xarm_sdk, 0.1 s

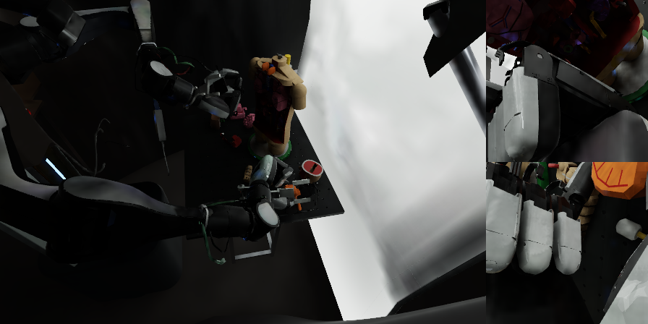R 556 -210 46, 26 1 -97, -5 -100 -2, 40, tips 51 111 75, 54 47 80, 28 80 14, 41 79 -2, 54 79 -14. L 478 83 246, 60 80 6, 52 -33 -79, 0, tips 39 -86 69, 38 -59 71, 23 -73 15, 37 -72 0, 52 -72 -12. Camera 352 -564 630, 14 64 -76, 97 -23 -2
right.set_servo_cartesian([556.5, -210.1, 45.9, -178.7, -14.9, -3.3])
right.set_gripper_position(352)
right.move_thumb(50.9, 111.2, 75.0)
right.move_index(53.8, 47.2, 80.0)
right.move_middle(27.6, 80.0, 14.3)
right.move_ring(40.7, 78.9, -1.8)
right.move_little(54.1, 78.8, -14.1)
left.set_servo_cartesian([478.4, 82.7, 245.7, -85.5, -37.7, -39.8])
left.set_gripper_position(0)
left.move_thumb(39.1, -85.8, 69.4)
left.move_index(37.7, -59.4, 70.7)
left.move_middle(23.3, -72.7, 15.0)
left.move_ring(37.4, -72.3, 0.4)
left.move_little(52.5, -72.2, -12.1)

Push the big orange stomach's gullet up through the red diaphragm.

right.set_servo_cartesian([553.7, -211.3, 88.2, -178.7, -15.1, -3.6])
right.set_gripper_position(204)
right.move_thumb(50.9, 111.3, 75.0)
left.set_servo_cartesian([478.2, 82.8, 245.6, -85.5, -37.7, -39.8])
left.move_index(37.7, -59.5, 70.6)
